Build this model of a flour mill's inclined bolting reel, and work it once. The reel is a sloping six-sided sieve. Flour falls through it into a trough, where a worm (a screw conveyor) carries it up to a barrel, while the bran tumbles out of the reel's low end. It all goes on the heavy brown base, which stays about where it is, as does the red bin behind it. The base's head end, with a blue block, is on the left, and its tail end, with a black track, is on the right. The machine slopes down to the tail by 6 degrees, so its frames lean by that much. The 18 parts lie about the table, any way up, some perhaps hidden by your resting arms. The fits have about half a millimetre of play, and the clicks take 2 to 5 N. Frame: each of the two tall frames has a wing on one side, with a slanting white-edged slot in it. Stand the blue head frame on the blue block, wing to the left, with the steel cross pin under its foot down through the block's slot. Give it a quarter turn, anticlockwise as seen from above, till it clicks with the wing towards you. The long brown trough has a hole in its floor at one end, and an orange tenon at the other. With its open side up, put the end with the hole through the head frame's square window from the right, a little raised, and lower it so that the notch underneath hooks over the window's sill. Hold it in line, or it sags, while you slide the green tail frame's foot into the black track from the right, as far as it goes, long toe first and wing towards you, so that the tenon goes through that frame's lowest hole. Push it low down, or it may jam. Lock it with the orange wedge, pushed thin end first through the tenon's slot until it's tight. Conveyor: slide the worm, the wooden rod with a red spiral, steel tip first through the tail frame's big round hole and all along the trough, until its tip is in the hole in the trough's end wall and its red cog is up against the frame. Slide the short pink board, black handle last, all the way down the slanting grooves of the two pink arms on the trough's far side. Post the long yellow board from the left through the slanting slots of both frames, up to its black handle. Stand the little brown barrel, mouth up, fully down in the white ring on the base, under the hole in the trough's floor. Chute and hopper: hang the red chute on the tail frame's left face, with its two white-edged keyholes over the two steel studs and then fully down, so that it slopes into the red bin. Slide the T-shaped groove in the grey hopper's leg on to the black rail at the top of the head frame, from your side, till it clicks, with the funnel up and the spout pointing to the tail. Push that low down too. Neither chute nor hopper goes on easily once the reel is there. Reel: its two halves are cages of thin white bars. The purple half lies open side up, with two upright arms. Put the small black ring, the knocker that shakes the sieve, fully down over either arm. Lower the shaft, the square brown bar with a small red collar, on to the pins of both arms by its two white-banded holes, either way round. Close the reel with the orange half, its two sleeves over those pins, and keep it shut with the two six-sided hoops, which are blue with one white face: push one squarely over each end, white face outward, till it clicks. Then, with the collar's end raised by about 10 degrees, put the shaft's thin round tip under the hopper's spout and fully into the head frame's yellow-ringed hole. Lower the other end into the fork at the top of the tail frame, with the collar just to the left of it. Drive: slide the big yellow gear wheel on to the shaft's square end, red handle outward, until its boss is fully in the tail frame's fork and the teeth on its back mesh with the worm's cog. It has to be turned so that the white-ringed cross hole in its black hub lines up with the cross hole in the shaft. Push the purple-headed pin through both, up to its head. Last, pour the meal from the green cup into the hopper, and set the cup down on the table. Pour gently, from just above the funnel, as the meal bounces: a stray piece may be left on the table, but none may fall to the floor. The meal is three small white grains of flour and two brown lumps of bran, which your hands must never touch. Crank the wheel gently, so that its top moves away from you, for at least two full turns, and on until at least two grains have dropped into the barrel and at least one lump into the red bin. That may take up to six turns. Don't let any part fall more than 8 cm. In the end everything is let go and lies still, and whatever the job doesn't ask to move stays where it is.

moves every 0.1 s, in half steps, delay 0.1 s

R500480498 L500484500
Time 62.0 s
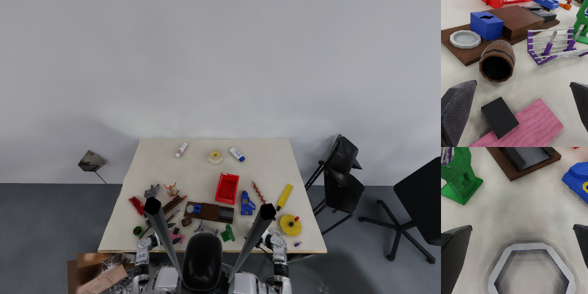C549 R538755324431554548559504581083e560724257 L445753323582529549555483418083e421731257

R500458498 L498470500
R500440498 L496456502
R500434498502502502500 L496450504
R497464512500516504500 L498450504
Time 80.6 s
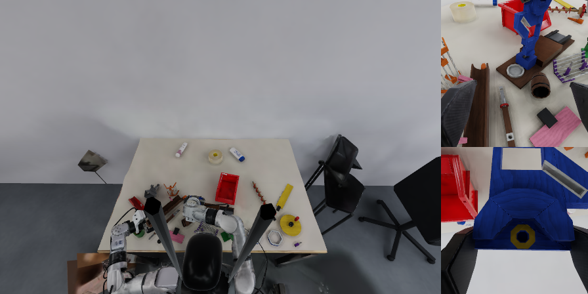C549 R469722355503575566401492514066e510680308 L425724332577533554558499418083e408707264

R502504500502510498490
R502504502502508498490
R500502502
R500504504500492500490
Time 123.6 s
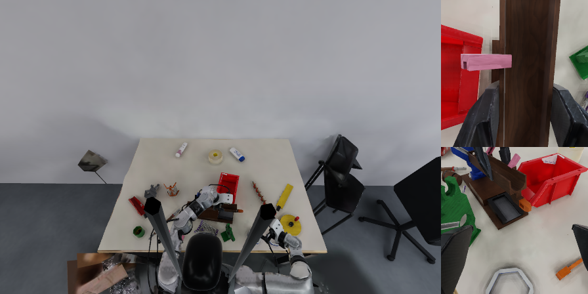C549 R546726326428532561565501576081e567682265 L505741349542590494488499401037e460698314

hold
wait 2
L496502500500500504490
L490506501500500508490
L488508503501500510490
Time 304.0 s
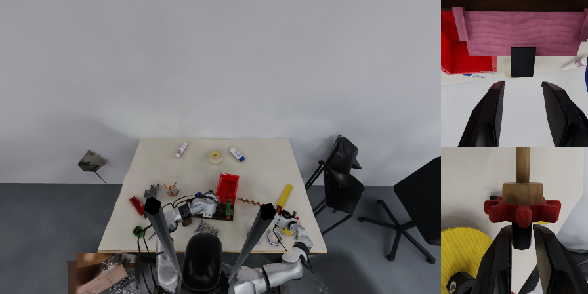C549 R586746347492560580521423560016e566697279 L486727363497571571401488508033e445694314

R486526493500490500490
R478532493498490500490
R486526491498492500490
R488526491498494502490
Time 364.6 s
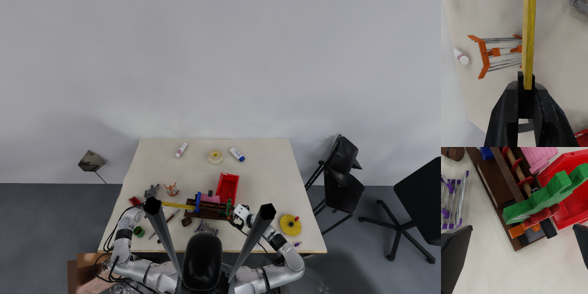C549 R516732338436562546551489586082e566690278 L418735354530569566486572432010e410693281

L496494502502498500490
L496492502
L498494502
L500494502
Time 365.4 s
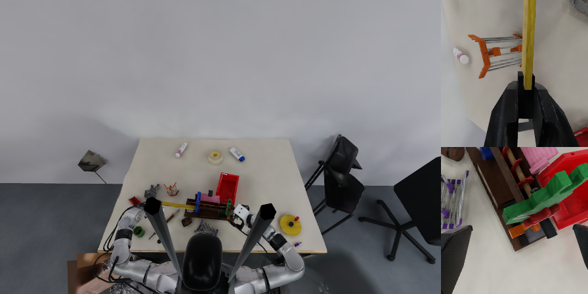C549 R516732338436562546551489586082e566690278 L418734354529569566486571431010e410692281

L510498503
L512498501
L518498501
L524498501
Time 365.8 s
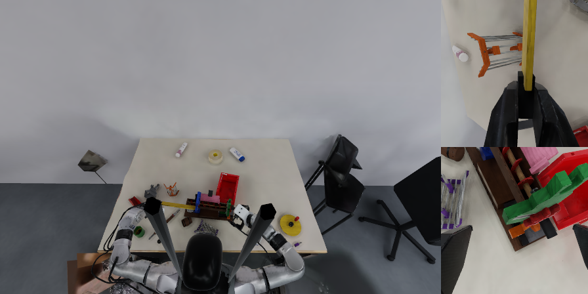C549 R516732338436562546551489586082e566690278 L418734354527569567487571431010e409692280

L500500500500500500490
L500500500500500500490
hold
hold
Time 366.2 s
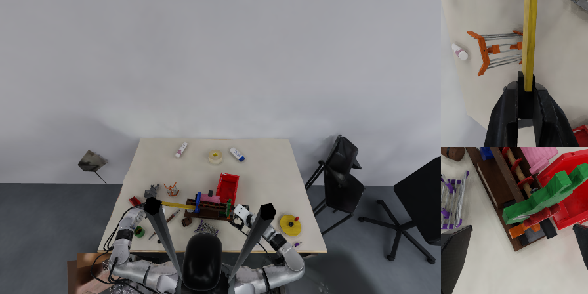C549 R516732338436562546551489586082e566690278 L418734354526570567487571431010e409691280

hold
L500498500
L498496500
L496496500
L498496498502500500490
L496494500
L494494500
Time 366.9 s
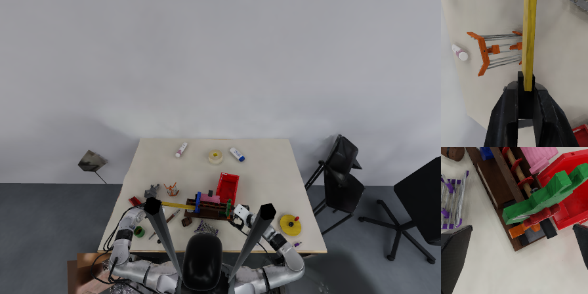C549 R516732338436562546551489586082e566690278 L418734354527569567487571431010e409691280

L492496500
L492494500502496502490
L492494500
L492496502
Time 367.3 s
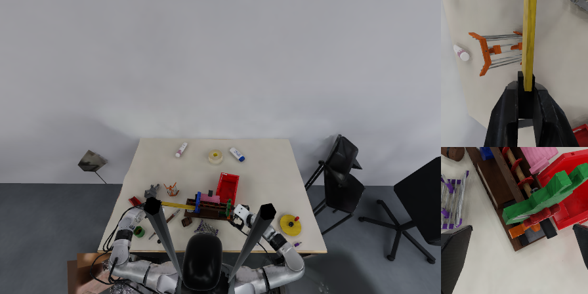C549 R516732338436562546551489586082e566690278 L418733354527569567486572432010e409691279

L494498502
L496498502
L500498502
L500498502
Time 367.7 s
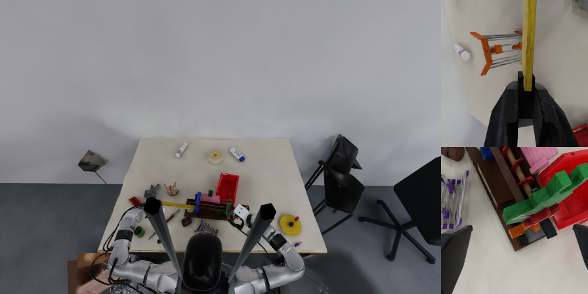C549 R516732338436562546551489586082e566690278 L418733354526569568487572432010e409690279

L498498498
L496498496
L496500496
L496504498
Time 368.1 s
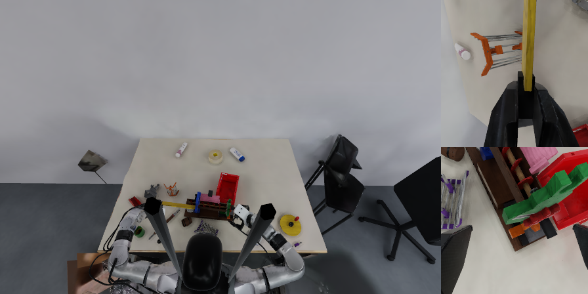C549 R516732338436562546551489586082e566690278 L419733354525569568487572432011e409690279

L496502502
L496502504
L496502502
L496500500
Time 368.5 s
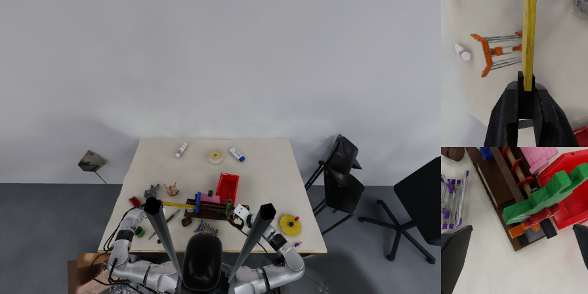C549 R516732338436562546551489586082e566690278 L419734354526569568487572432011e409690279

L498498498
L502498498
L504500498
L508502500
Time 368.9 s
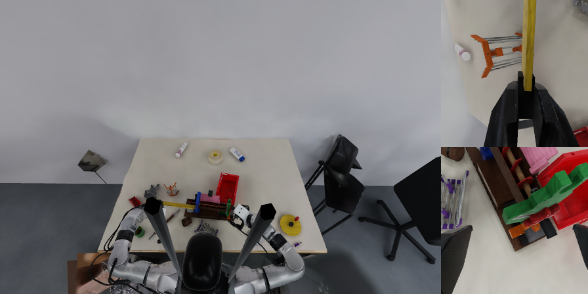C549 R516732338436562546551489586082e566690278 L420733354525569568487572432011e409690279

L506502500
L512504499
L518504499
L518502499
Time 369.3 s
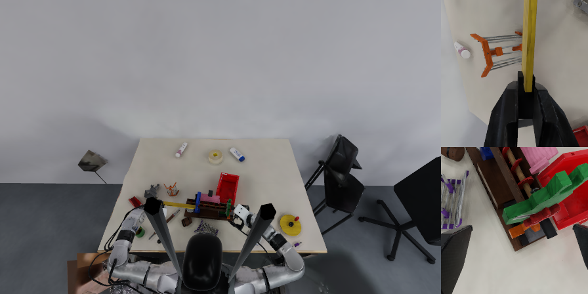C549 R516732338436562546551489586082e566690278 L420733354522569569488572432011e409689278

L520504499
L522504499500506496490
L522502499500506496490
L518502499500506496490
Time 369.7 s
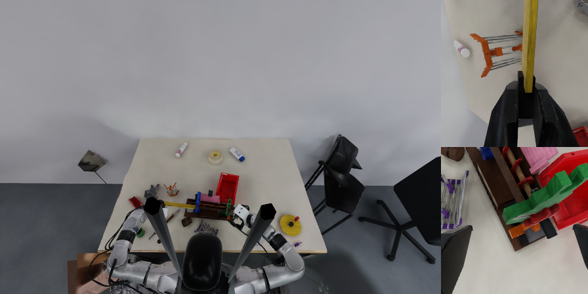C549 R516732338436562546551489586082e566690278 L421734354522569569488572432010e409689278

L518502497
L516502497
L514502497
L514502497
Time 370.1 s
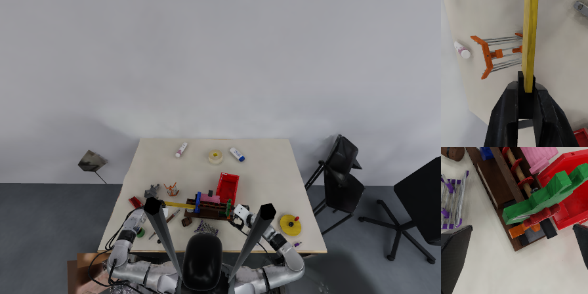C549 R516732338436562546551489586082e566690278 L421734354523569569488572432010e409689278

L512502497
L512502497
L512502497500500500508
L512502495500498502500
L514502495
L492502500498490506500
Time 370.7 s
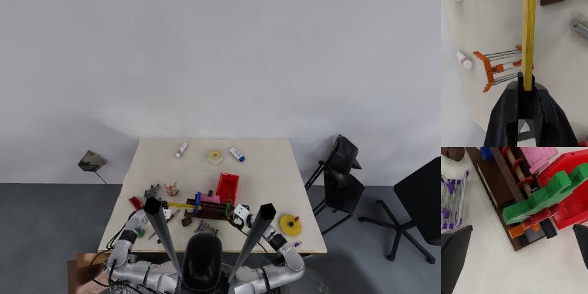C549 R516732338436562546551489586082e566690278 L427734353527568568487573433011e409689278

L490502501498490506500
L492502500500492506500
L498500500500494506500
L502500500500496504500
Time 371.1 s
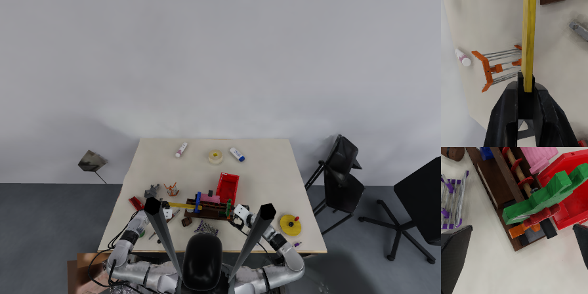C549 R516732338436562546551489586082e566690278 L427734353524569569488572432011e409689278

L504502500
L508502502
L506500502
L508502502
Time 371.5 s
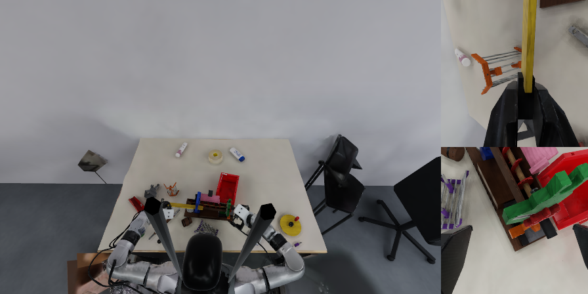C549 R516732338436562546551489586082e566690278 L429735353523569569488572432011e409689278

L512500501
L510502501
L512502501
L512502501
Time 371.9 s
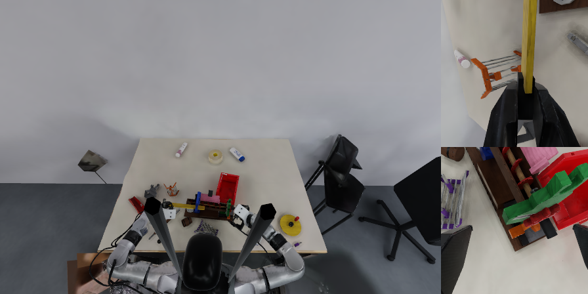C549 R516732338436562546551489586082e566690278 L432735352523569569489572431011e409689278

L510500501
L510500501
L510500501
L510500501
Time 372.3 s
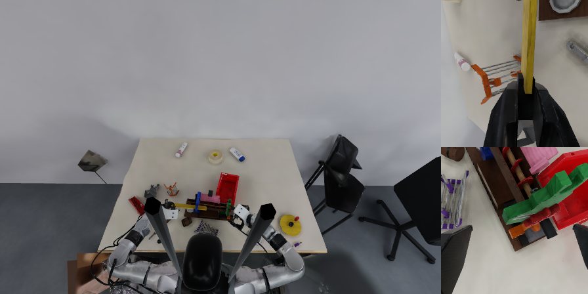C549 R516732338436562546551489586082e566690278 L434735352523569569489572431011e409689279

L512500501
L514500501
L514500503
L514500503
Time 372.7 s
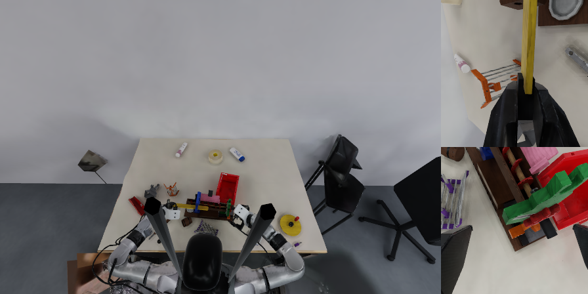C549 R516732338436562546551489586082e566690278 L436736352523569569489572431011e409690279

L512500501
L510500501
L512500501
L514500501
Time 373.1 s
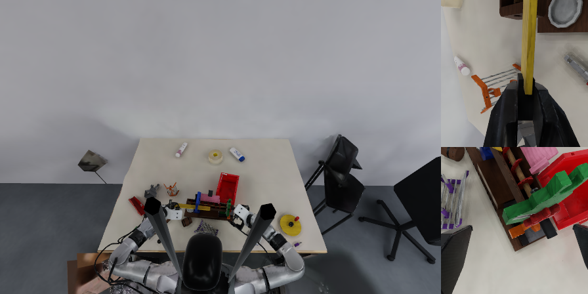C549 R516732338436562546551489586082e566690278 L439736352523569569489572431011e410691280

L512500501
L510500503
L510500503
L510500501
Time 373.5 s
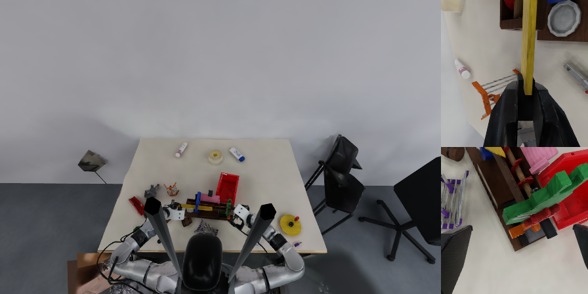C549 R516732338436562546551489586082e566690278 L442736352523569568489572431011e410692281

L510500501
L512500501
L512500501
L510500501
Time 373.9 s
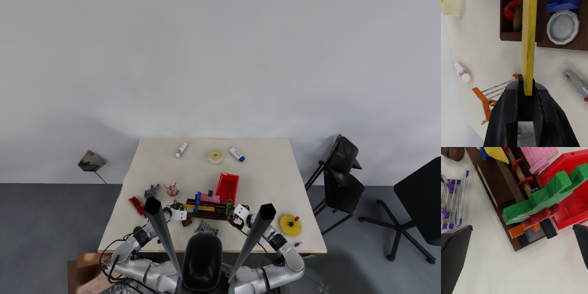C549 R516732338436562546551489586082e566690278 L444737352523569568489572431011e410693283

L510500503
L510500503
L510500501
L512500501
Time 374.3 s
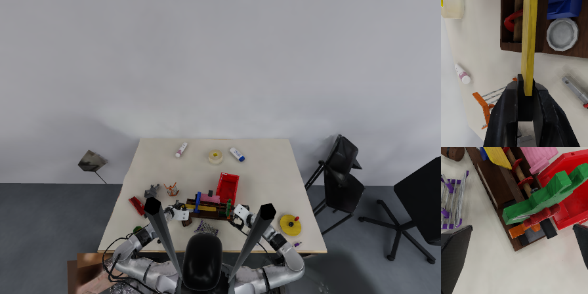C549 R516732338436562546551489586082e566690278 L447737352523569568489572431011e410694284

L510502501
L510502501
L510500501
L510500501
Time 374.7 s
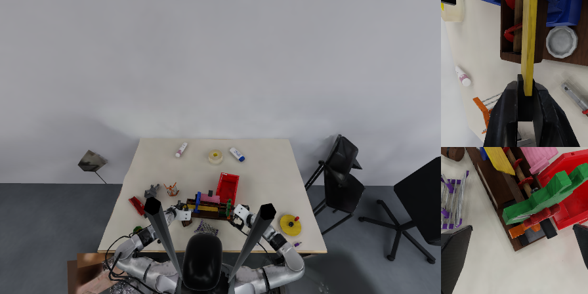C549 R516732338436562546551489586082e566690278 L449737351523569568489572431011e411695285

L510502501
L512502501
L510502501
L510502501
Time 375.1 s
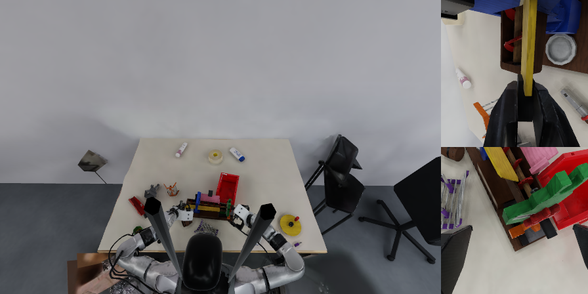C549 R516732338436562546551489586082e566690278 L452737351523569569489572431011e412697287

L510502501
L510502501
L510502501
L510502501
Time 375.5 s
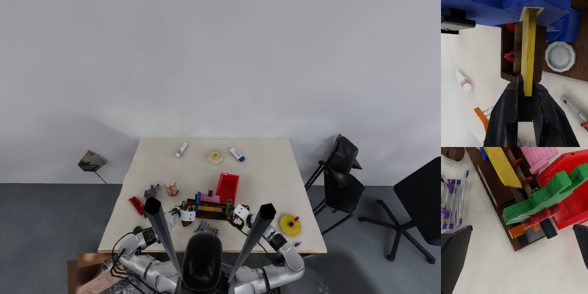C549 R516732338436562546551489586082e566690278 L455738351523569569489572431011e412698289

L508502502
L510502501
L510502501
L510502501
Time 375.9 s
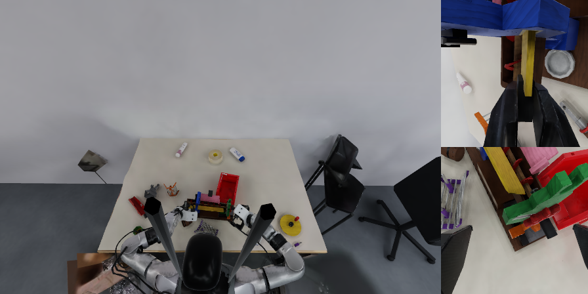C549 R516732338436562546551489586082e566690278 L457738351523569568489572431011e414699291

L510502501
L510502501
L508502502
L506502502
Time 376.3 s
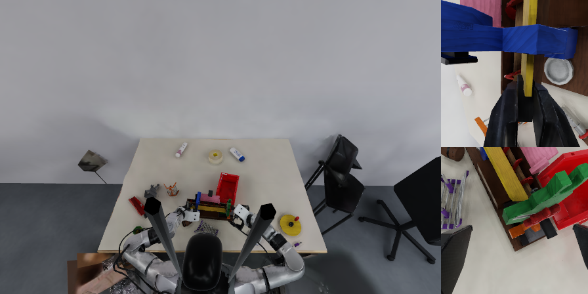C549 R516732338436562546551489586082e566690278 L460738351523569568489572431011e415700293

L506502502
L506502502
L504502502
L506502502
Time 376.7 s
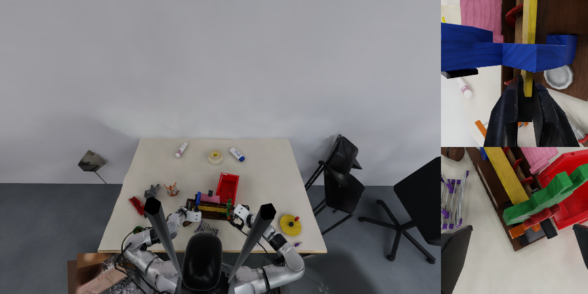C549 R516732338436562546551489586082e566690278 L461738351523569569489572431011e416701294

L510502501
L510502501
L500500500500500500500
hold
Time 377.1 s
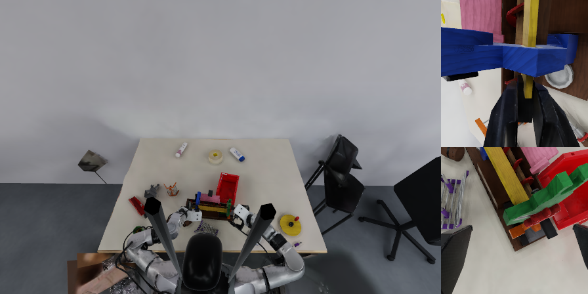C549 R516732338436562546551489586082e566690278 L461738351521569569489572431011e416701295

hold
hold
hold
L498498502502498502519
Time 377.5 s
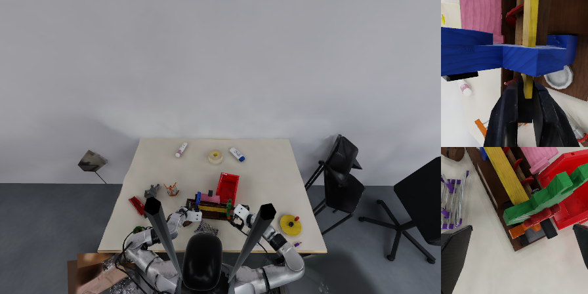C549 R516732338436562546551489586082e566690278 L461738351522569569489572431011e416701295

L494500504502496502519
L482498509502492504512
L479498511502490506500
L468494508502492504500
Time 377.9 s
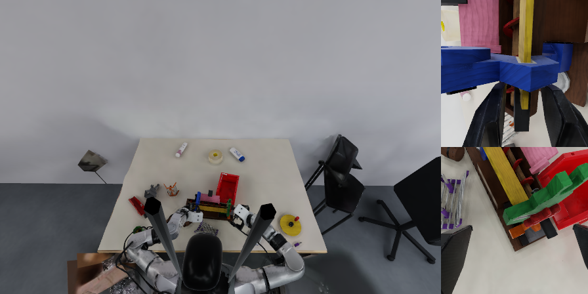C549 R516732338436562546551489586082e566690278 L463739350524570567488571430029e416701294

L458490508504492504500
L460488508504492504500
L468488508504492502500
L466490508502492502500
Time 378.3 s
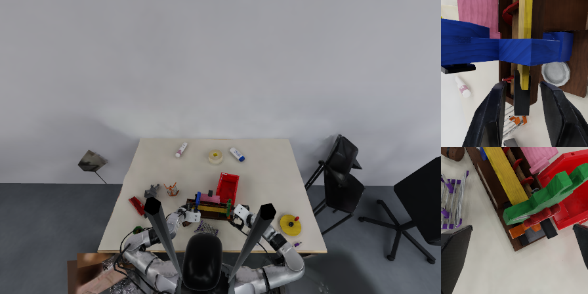C549 R516732338436562546551489586082e566690278 L460738350524570568488571431029e415700292

L460490506502492504500
L470492508502492502500
L470494508502492502500
L468494508502492502500
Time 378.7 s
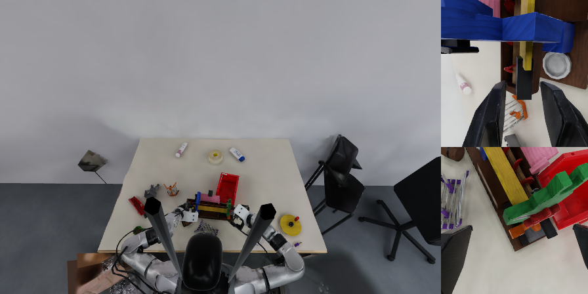C549 R516732338436562546551489586082e566690278 L458737350524570567488571431029e413698290

L464492506504492504500
L464492506504492504500
L470494508502492504495
L476496507502492502495
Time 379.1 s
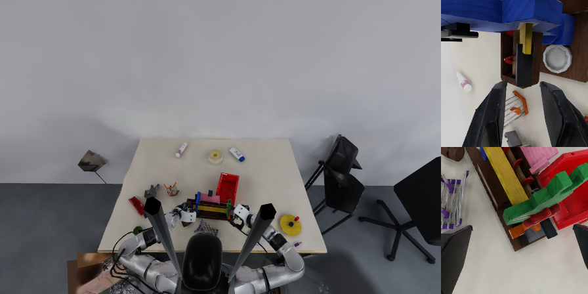C549 R516732338436562546551489586082e566690278 L455736349524569568487572431028e412697288

L480496507502492502495
L480496507502492502495
L478496509502490504495
L478496509502490504495
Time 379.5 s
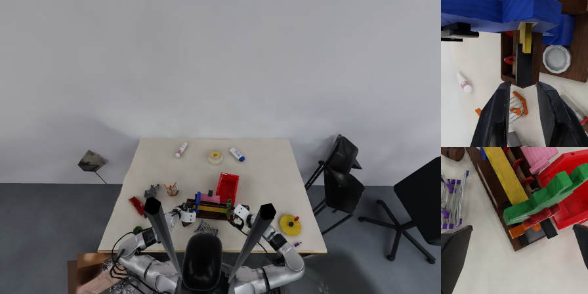C549 R516732338436562546551489586082e566690278 L455736349524570568488571431020e412697288

L482498507502492504495
L490498505502496502495
L494498502502498502495
L496498502502500500495
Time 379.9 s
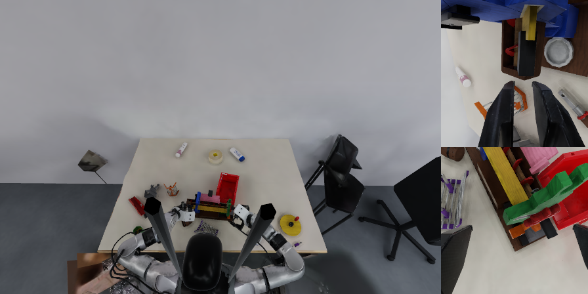C549 R516732338436562546551489586082e566690278 L453736350521569569490572431014e412697288

L498500502500500500495
L502500500500500500495
hold
hold
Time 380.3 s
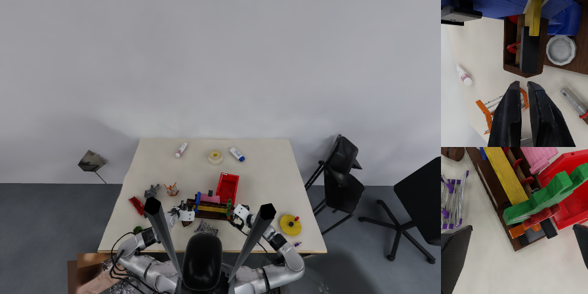C549 R516732338436562546551489586082e566690278 L452736351520569569490572431005e412697288

hold
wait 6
L502500500500502500500
L506502500500504500500
L510502501
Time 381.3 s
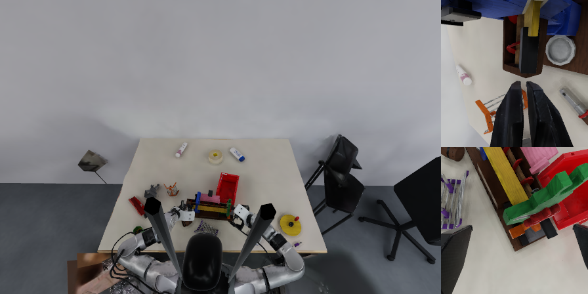C549 R516732338436562546551489586082e566690278 L453736350521569569489572431005e412697288

L512502501500502498500
L510502501
L510502499
L514502499
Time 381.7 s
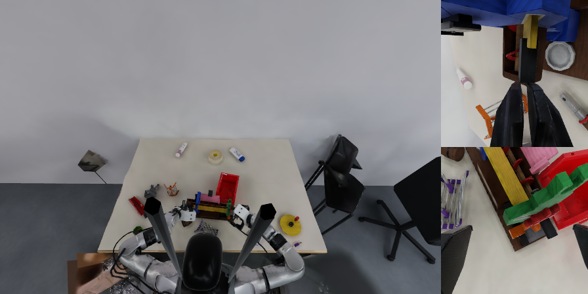C549 R516732338436562546551489586082e566690278 L454736351521569569490572431005e413698289

L516502497
L520502497
L524502495500506498500
L500500500500500500500
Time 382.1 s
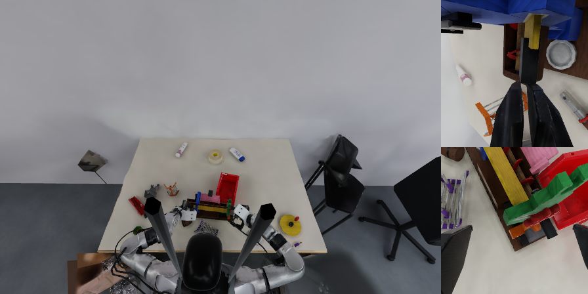C549 R516732338436562546551489586082e566690278 L454737351518569570491572431005e413698290

hold
hold
hold
hold
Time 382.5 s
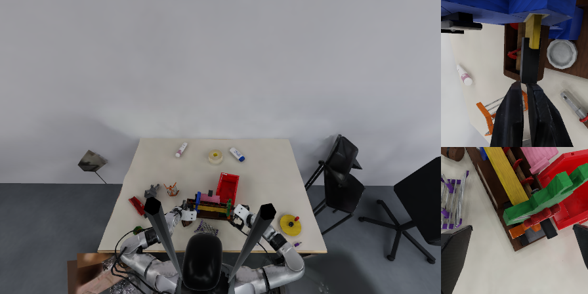C549 R516732338436562546551489586082e566690278 L454736351519569570490572431005e413698290

L504502498498502496500
L504502494496506494500
L508502496496506496500
L514502495
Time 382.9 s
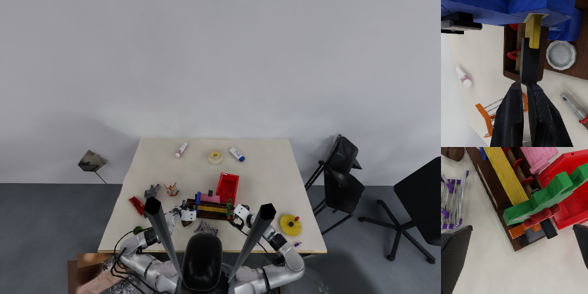C549 R516732338436562546551489586082e566690278 L454736351521569569490572431005e413698290

L516502497
L520504495
L524504495
L500500500500500500500
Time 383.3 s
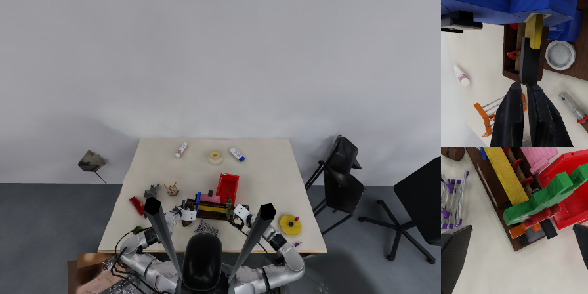C549 R516732338436562546551489586082e566690278 L454737351519570569492571430005e413698290

L500500500
hold
L504500500
L504500500
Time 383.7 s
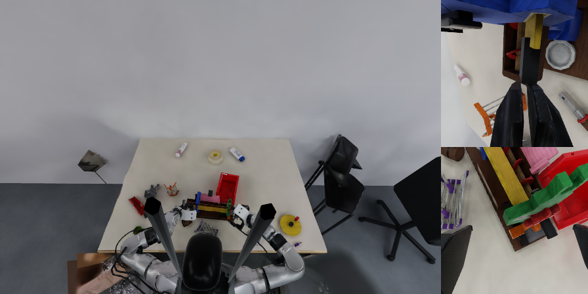C549 R516732338436562546551489586082e566690278 L454737351519570569491571430005e413698290

L502500498500504498500
L500498494500506498500
L502498494500508498500
L506500496
L508502498
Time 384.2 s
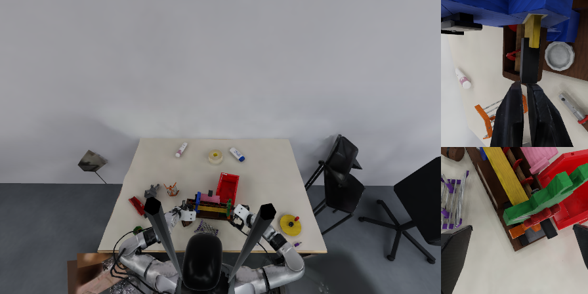C549 R516732338436562546551489586082e566690278 L454736351522570568490571431005e413698289

L512502497
L516502497
L520502495
L524502495
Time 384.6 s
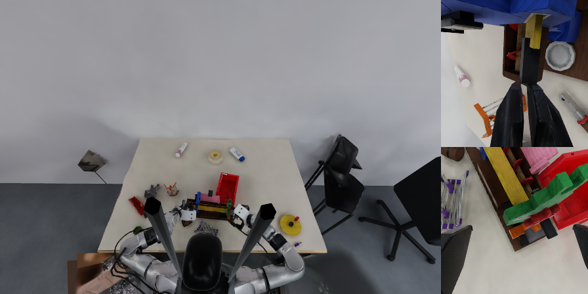C549 R516732338436562546551489586082e566690278 L454737351520570569492571430005e413698290

L526502493500508500500
L524502493500508500500
L500500500500500500500
hold
